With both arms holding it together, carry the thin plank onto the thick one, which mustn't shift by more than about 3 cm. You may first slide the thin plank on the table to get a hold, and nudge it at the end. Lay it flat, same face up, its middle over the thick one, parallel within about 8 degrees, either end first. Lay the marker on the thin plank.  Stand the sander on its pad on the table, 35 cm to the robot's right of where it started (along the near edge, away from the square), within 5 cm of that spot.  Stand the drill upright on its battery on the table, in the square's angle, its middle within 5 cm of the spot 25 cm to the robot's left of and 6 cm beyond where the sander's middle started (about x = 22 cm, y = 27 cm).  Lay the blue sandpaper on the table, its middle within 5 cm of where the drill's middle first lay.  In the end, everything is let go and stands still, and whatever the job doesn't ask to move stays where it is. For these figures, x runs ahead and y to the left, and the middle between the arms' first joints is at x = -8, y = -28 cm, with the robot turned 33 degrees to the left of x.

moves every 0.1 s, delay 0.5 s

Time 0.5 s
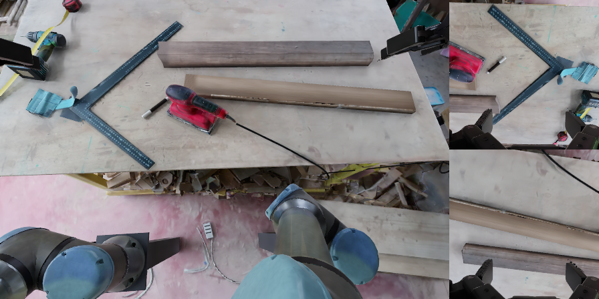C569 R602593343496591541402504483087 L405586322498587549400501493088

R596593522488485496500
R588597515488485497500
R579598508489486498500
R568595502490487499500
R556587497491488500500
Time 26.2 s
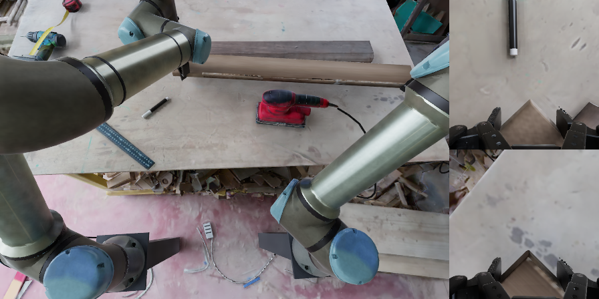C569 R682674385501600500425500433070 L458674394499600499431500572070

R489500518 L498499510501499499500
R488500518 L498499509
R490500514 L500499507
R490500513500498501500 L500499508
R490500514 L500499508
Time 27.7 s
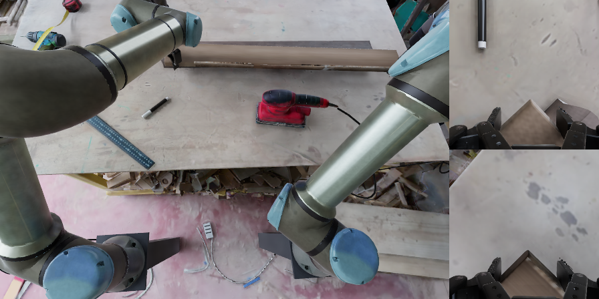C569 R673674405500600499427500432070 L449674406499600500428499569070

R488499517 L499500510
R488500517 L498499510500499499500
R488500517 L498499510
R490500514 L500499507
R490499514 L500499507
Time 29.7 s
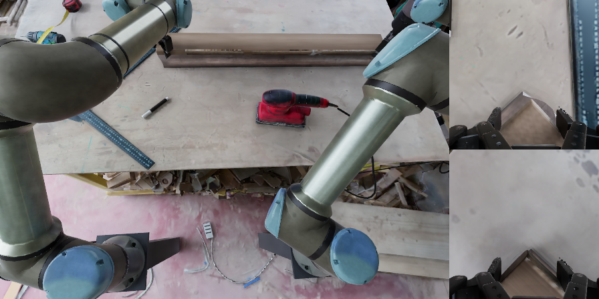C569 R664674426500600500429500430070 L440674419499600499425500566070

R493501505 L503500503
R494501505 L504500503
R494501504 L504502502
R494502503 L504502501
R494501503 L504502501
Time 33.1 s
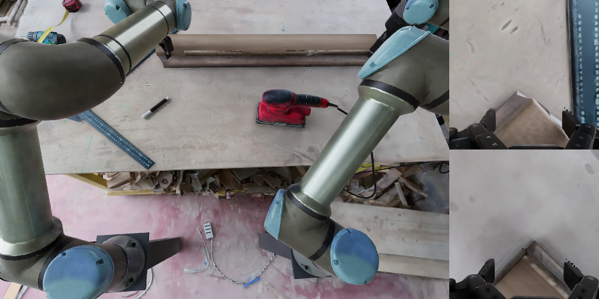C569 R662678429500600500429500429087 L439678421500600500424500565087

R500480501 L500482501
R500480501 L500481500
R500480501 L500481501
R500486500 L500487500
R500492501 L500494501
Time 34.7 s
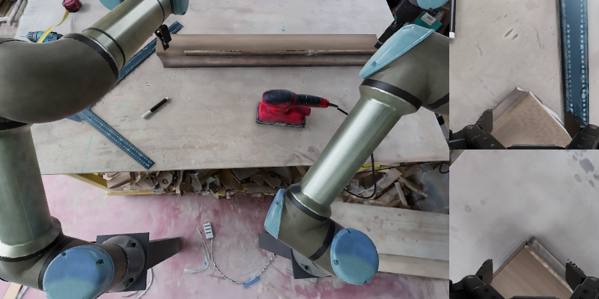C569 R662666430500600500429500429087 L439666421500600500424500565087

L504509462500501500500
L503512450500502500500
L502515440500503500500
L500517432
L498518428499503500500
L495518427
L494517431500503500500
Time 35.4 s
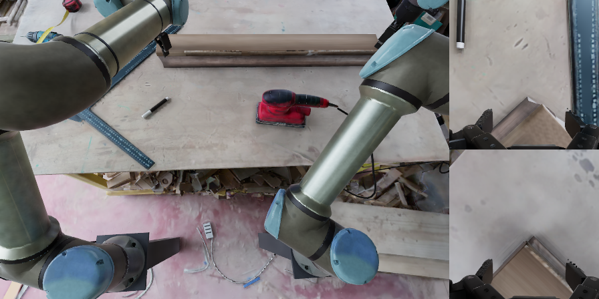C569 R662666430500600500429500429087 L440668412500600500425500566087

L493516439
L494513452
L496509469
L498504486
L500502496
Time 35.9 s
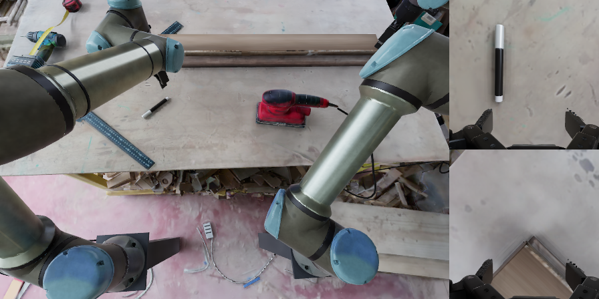C569 R662666430500600500429500429087 L439675381500600500428500569087

hold
hold
hold
L500507499499501500460
L500513499499501500460
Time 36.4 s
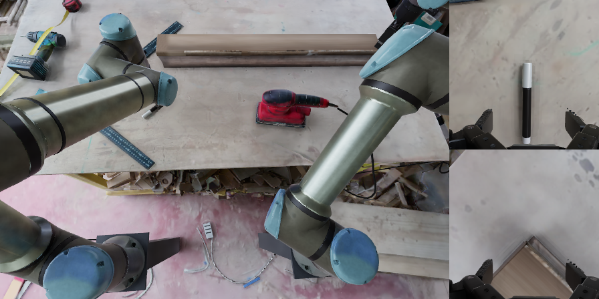C569 R662666430500600500429500429087 L437679365500600500428500570087

L499516498499501500460
L499516498500500500474
L499517498500500500490
L499517498
L499513499
L499509499
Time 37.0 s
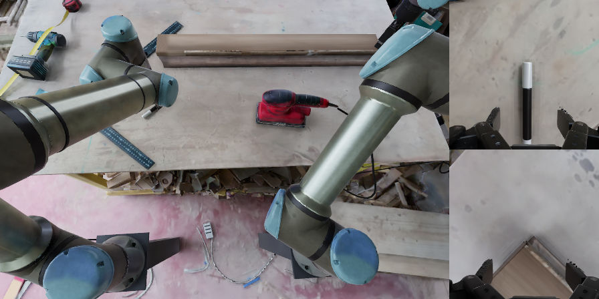C569 R662666430500600500429500429087 L437682365500600500429500570064

L499507499
L499506499
L499505499
L500503499
L500502499499500500460
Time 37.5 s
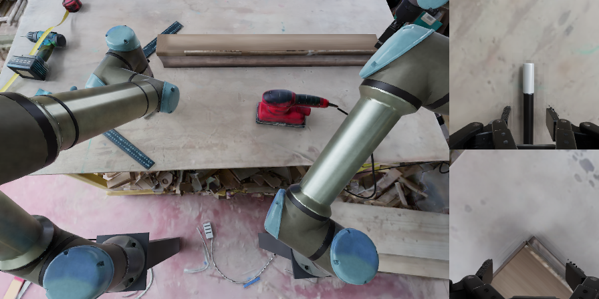C569 R662666430500600500429500429087 L437688365500600500429500570046

L500502499499500500460
L500501499500500500460
L499501499500500500470
L499501499500500500485
L499501499499500500487
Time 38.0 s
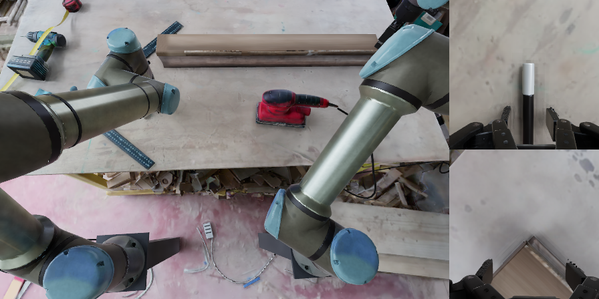C569 R662666430500600500429500429087 L437689365500600500429500570046

L500501500500500500487
L500501500500500500487
hold
hold
hold
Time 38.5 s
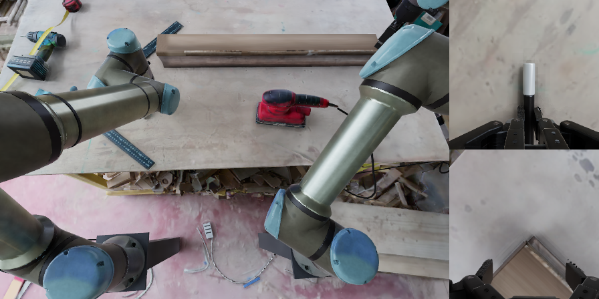C569 R662666430500600500429500429087 L437689364500600500429500570013

hold
L500494499
L500488499
L500483500
L501482502
L501484502
L500484501
L500483501
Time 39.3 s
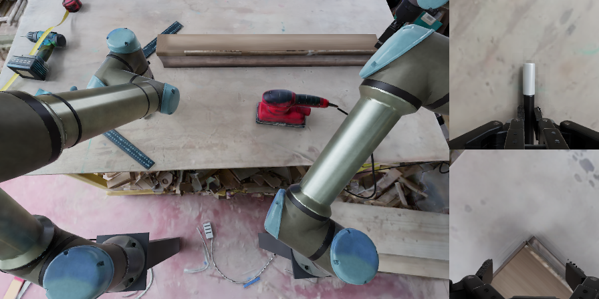C569 R662666430500600500429500429087 L437689364500600500429500570013

L500481501
L501481502
L501484502
L500490501
L500495501
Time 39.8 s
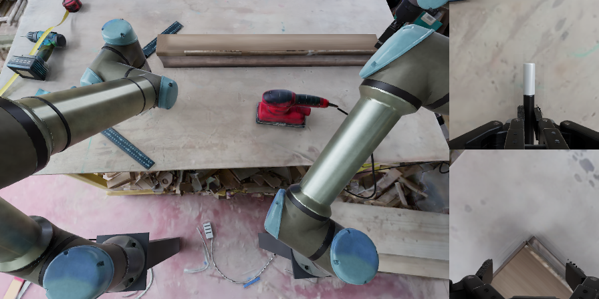C569 R662666430500600500429500429087 L437682364500600499429500570013

L500497501
L500498501
L500498501
L500498501
L500498501
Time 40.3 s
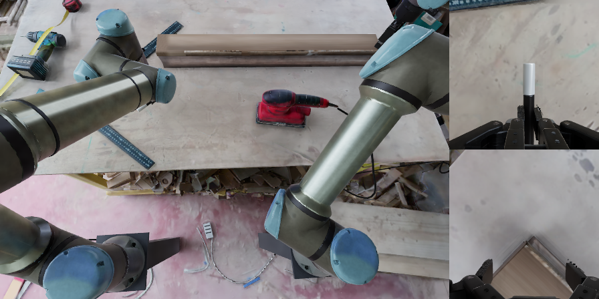C569 R662666430500600500429500429087 L437676364500600500429500570013

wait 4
L502499503
L505497512
L511494525
L516492538
L521490548499501500490
L524489555
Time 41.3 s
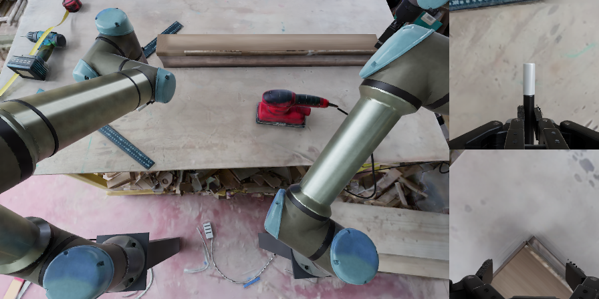C569 R662666430500600500429500429087 L437676364500600500429500570013

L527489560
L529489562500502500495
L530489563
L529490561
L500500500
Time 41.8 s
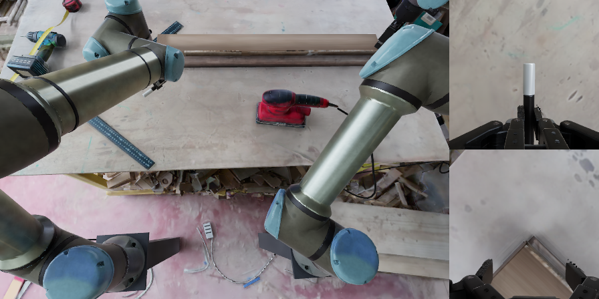C569 R662666430500600500429500429087 L443672380500600500429500571009

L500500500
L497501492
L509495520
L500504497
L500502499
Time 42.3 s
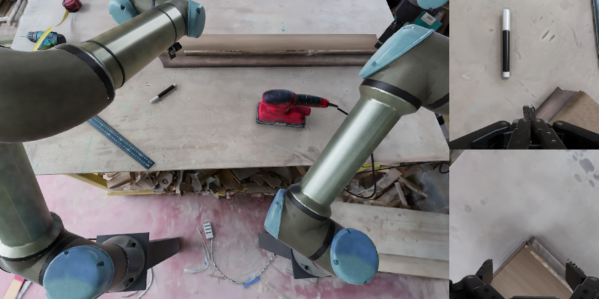C569 R662666430500600500429500429087 L454666407500600501431500572000

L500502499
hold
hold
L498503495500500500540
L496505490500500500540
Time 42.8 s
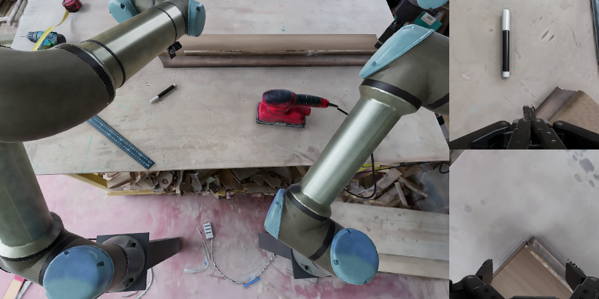C569 R662666430500600500429500429087 L454666406500600500431500572000

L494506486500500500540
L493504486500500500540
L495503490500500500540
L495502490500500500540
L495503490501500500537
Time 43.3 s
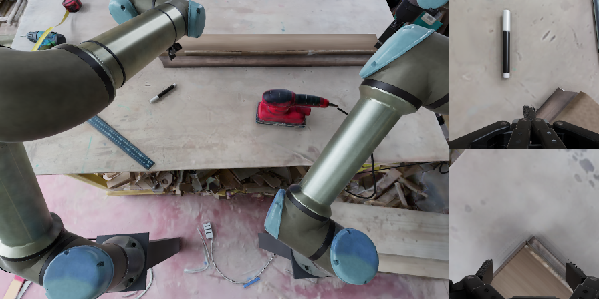C569 R662666430500600500429500429087 L454667405500600500431500572006

L493504486500500500524
L493504487500501500511
L494502491
L495503491
L495505490
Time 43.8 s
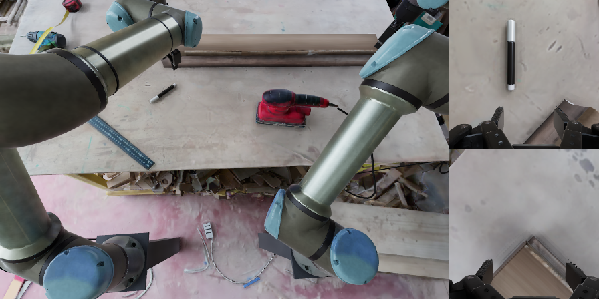C569 R662666430500600500429500429087 L451669399500600500431500572070

L494507487
L493506487
L494505489
L495506490
L496507491
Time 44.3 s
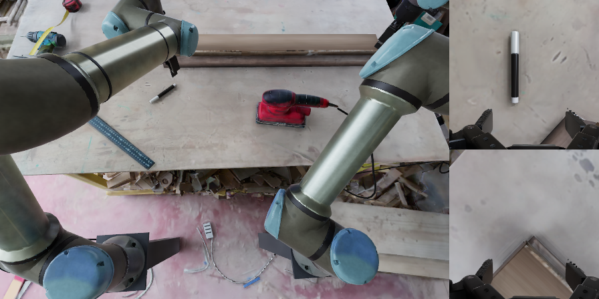C569 R662666430500600500429500429087 L449672394500600500431500573087

L495508490
L495507491
L496506492
L497505494
L498503496
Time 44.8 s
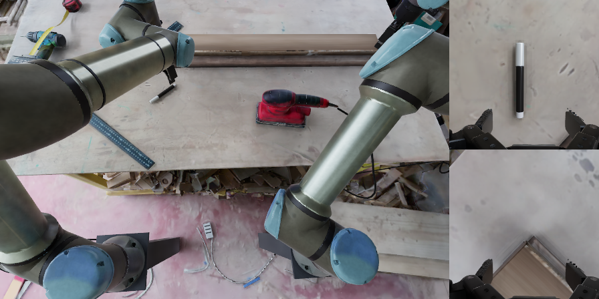C569 R662666430500600500429500429087 L447675389500600500431500573087

L498503497
L498503497
L497504496
L497504496
L498503496
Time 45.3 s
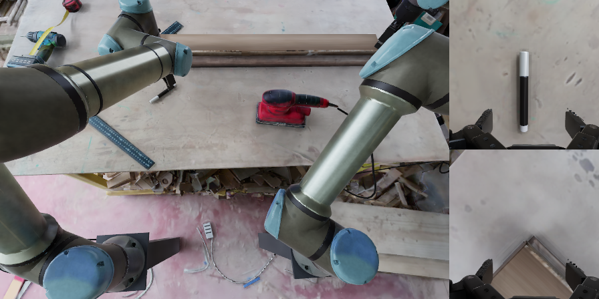C569 R662666430500600500429500429087 L445679385500600500431500573087

L498503497
L499502497
L499502498
L499502498
L499501498
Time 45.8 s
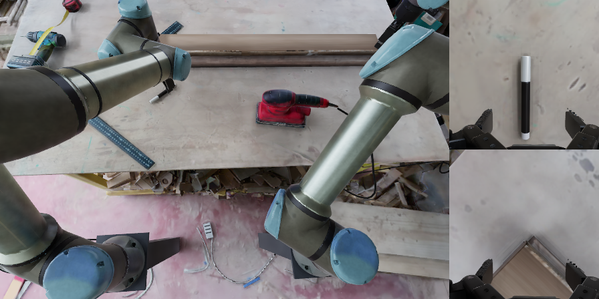C569 R662666430500600500429500429087 L444681383500600500431500573087

L498502498
L499501498
L499501498
L499501498
L499501499
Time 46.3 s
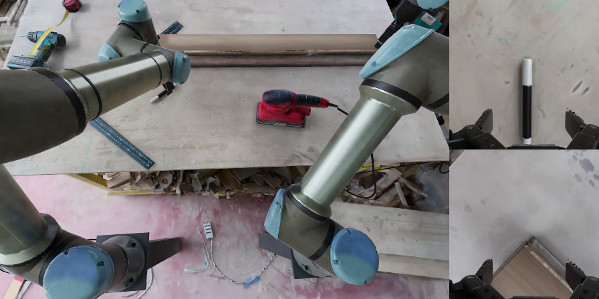C569 R662666430500600500429500429087 L444682382500600500431500573087

L499501499
L499501498
L499501498
L499501498
hold
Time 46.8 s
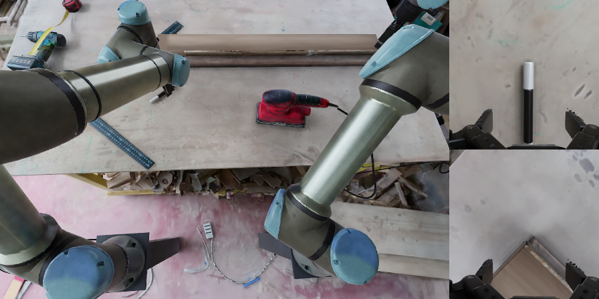C569 R662666430500600500429500429087 L443683381500600500431500573087

L499501499
hold
hold
hold
hold
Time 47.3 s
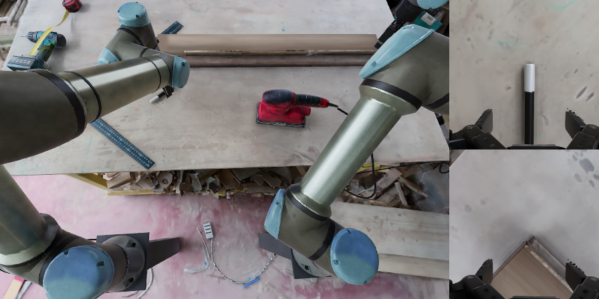C569 R662666430500600500429500429087 L443684380500600500431500573087

L500504501500500500460
L501508502500500500460
L501512503500500500460
L501512503500500500474
L501509502500500500490
L500507501
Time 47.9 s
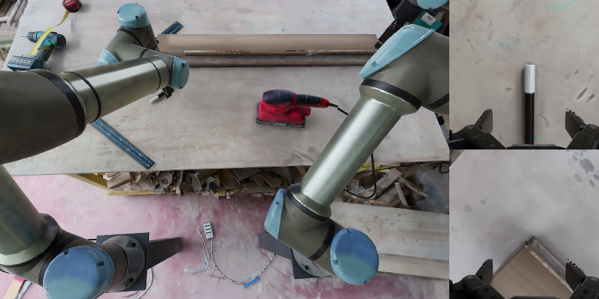C569 R662666430500600500429500429087 L443684380500600500431500573087

L500506500
L500507500
L500505500
L500503500
L500501500499500500460
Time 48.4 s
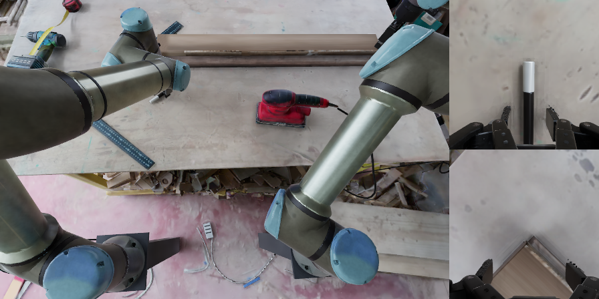C569 R662666430500600500429500429087 L443688381500600500431500573046

L500501500499500500460
L500501500500500500460
L500500500500500500470
L500500500500500500485
L500500500500500500486
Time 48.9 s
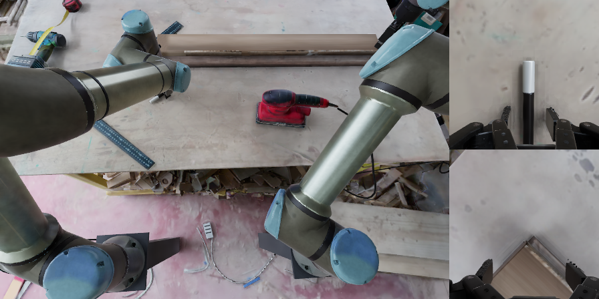C569 R662666430500600500429500429087 L443690382500600500431500573046

L500500500500500500486
L500500500500500500486
hold
hold
hold
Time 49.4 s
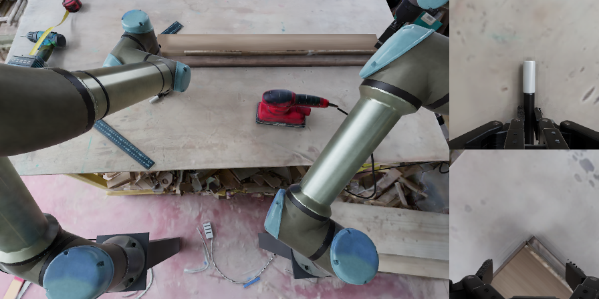C569 R662666430500600500429500429087 L443690382500600500431500573013

hold
L500494500
L500488500
L500483500
L500481500
L500482500
L500482500
L500483501
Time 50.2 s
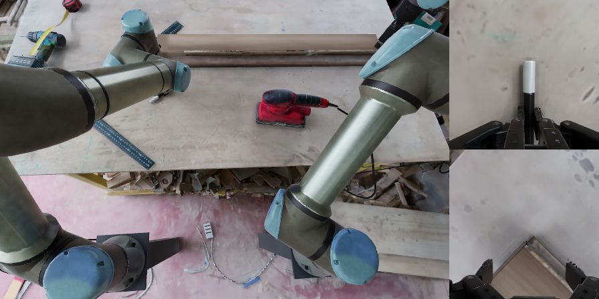C569 R662666430500600500429500429087 L443689381500600500431500573013

L500482501
L500482500
L500482500
L500482500
L500482501
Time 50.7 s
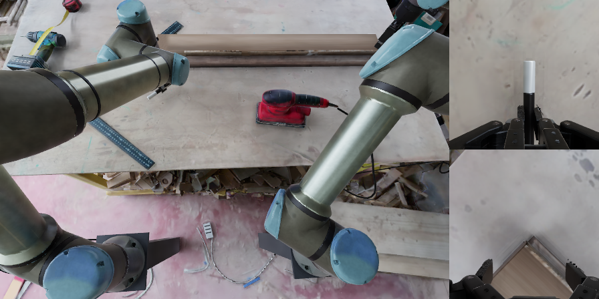C569 R662666430500600500429500429087 L443681381500600500431500573013

L500488500
L500494500
hold
hold
L501498503
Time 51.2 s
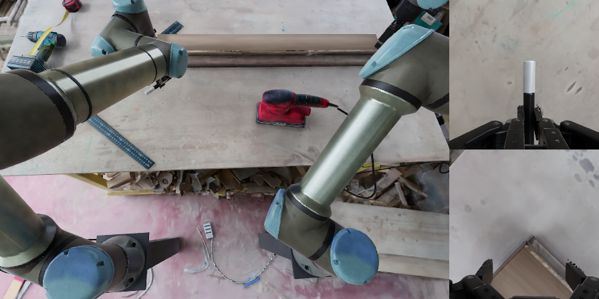C569 R662666430500600500429500429087 L443675381500600500431500573013

L505497512
L511494526
L517493538
L522490547
L525490553
L527490556500501500490
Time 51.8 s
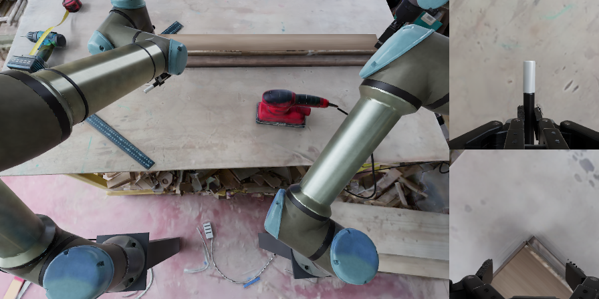C569 R662666430500600500429500429087 L443672382500600500431500573013

L528492556
L527492553
L525494549
L523495543500501500490
L520498536
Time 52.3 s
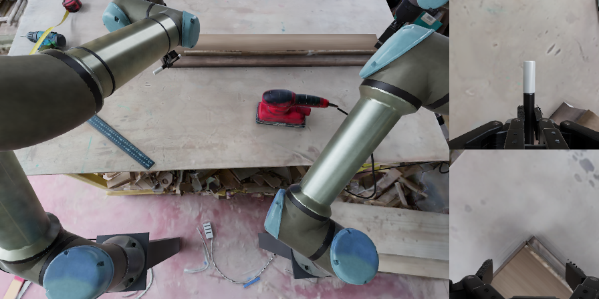C569 R662666430500600500429500429087 L452668402500600500431500573013

L517499528
L512500520
L508501511
L504502504
L501502501
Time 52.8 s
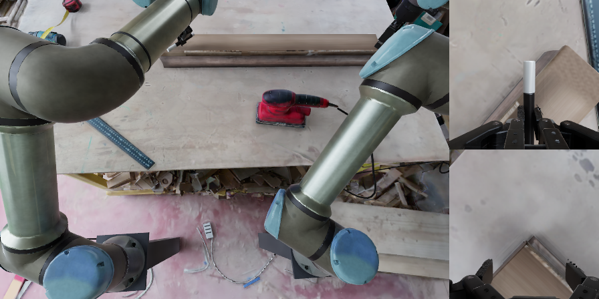C569 R662666430500600500429500429087 L463664424500600500432500574013

hold
hold
L500502500
L500502500
hold
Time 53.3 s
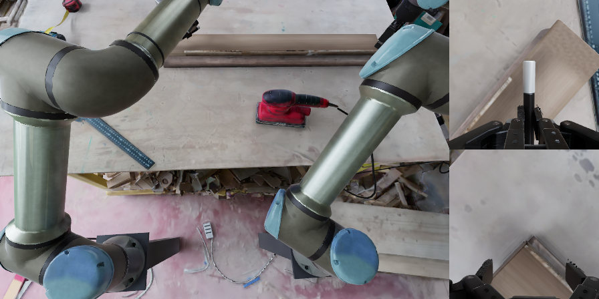C569 R662666430500600500429500429087 L467663431500600500433500574013

hold
L500506500
L500512500
L500517500
L500515499
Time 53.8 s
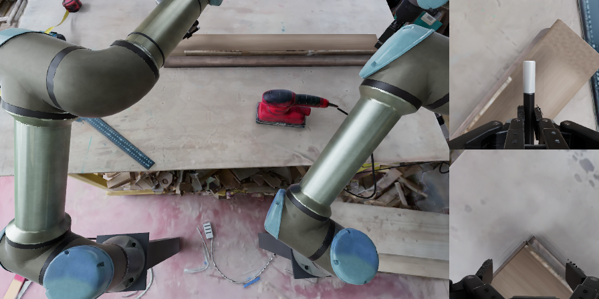C569 R662666430500600500429500429087 L467664431500600500433500574013

L500510499
L500507500
L500505500
L500506500
L500504500
hold
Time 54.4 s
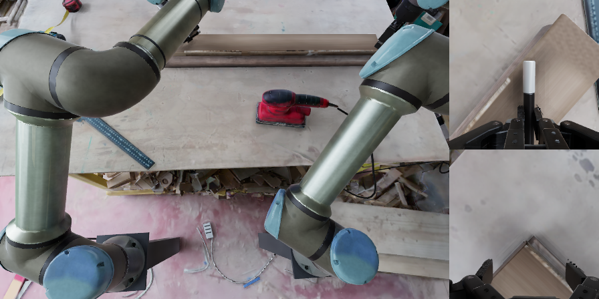C569 R662666430500600500429500429087 L467669431500600500433500574013

L500501500500500500527
L500500500500500500527
L500500500500500500527
L500500500500500500519
L500500500500500500506
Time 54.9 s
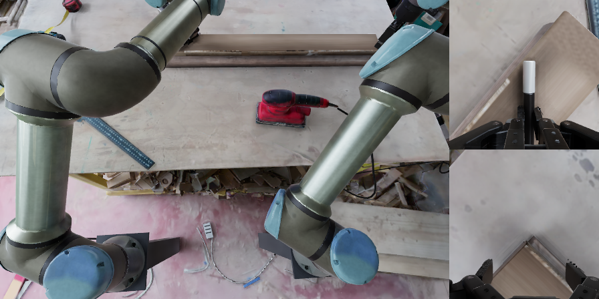C569 R662666430500600500429500429087 L467671431500600500433500574013

hold
hold
hold
hold
hold
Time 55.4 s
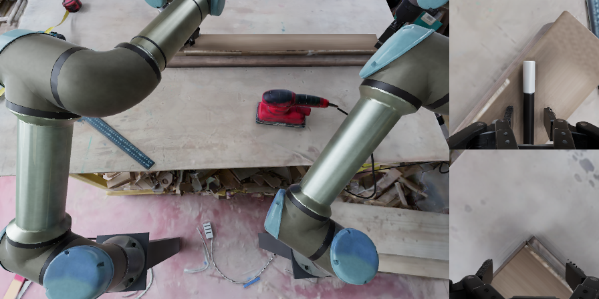C569 R662666430500600500429500429087 L467671431500600500433500574040

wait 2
L500494500500500500540
L500488500500500500540
L500482500500500500540
L500480500500500500534
L500480500500500500522
L500480500500500500509
L500480501
L500482501
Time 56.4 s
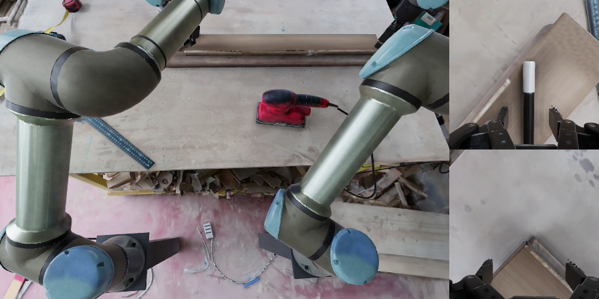C569 R662666430500600500429500429087 L467669431500600500433500574059

L500488500
L500493500
L500496500
L500497500
hold
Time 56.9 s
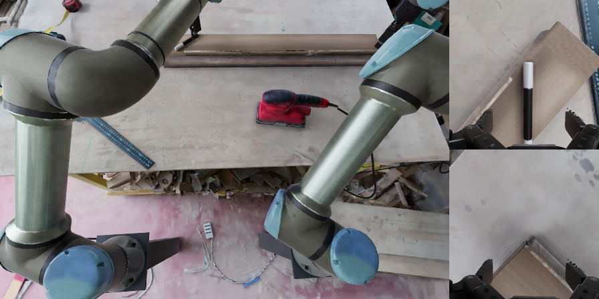C569 R662666430500600500429500429087 L467661431500600499433501574087

hold
hold
hold
hold
hold
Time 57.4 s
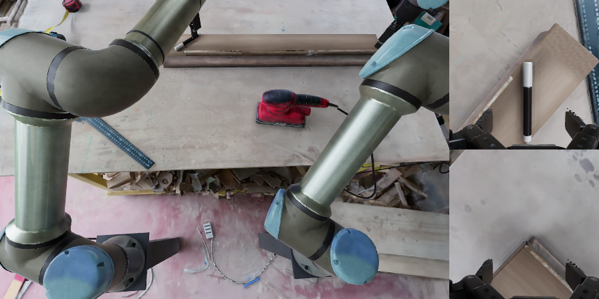C569 R662666430500600500429500429087 L467660431500600499433500574087

hold
L484501505500498501500
L440505517501492502500
L378509530501483503500
L400510522500486502500
L369511518500482503500
L329515508499478504500
L346514506500480504500
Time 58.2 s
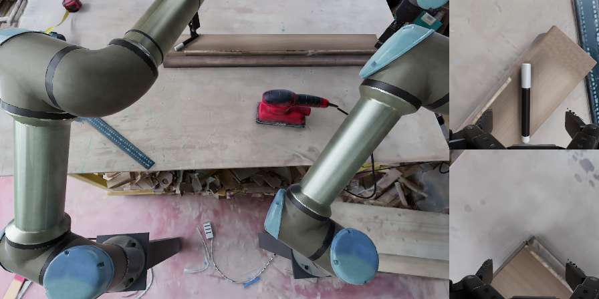C569 R662666430500600500429500429087 L463659432499600500432500573087

L343515488499480504500
L329516470499478504500
L347511473499480503500
L373513464499483502500
L391512461499485502500
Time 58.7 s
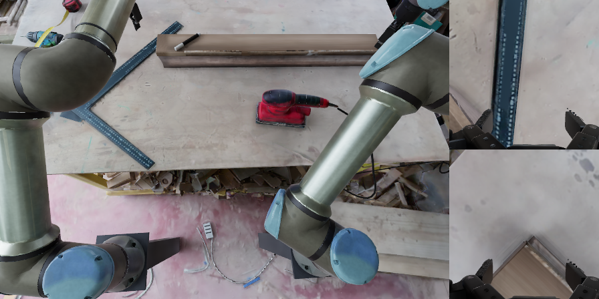C569 R662666430500600500429500429087 L400663441494600500413495550087

L404511465499487502500
L452507480499493501500
L485504493
L488504494
L500503499
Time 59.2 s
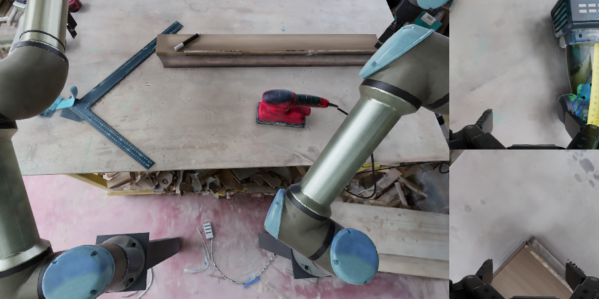C569 R662666430500600500429500429087 L329669426490599496402491520087

hold
hold
hold
hold
L501500501498501504484
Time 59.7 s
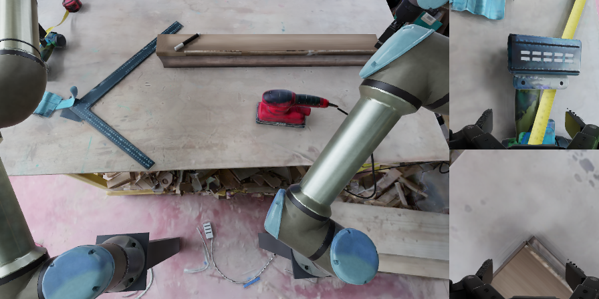C569 R662666430500600500429500429087 L317670420489599494401490514087

L502501502495501508484
L502502502494501509484
L502504501494501507500
L501506500496501505500
L501507500497500504500
L498513499
L497515498
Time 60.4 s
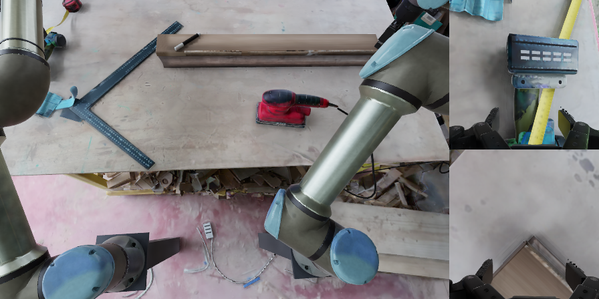C569 R662666430500600500429500429087 L318670421483598491402485515072

L497519497
L496518497
L496514498
L496516498
L496519497
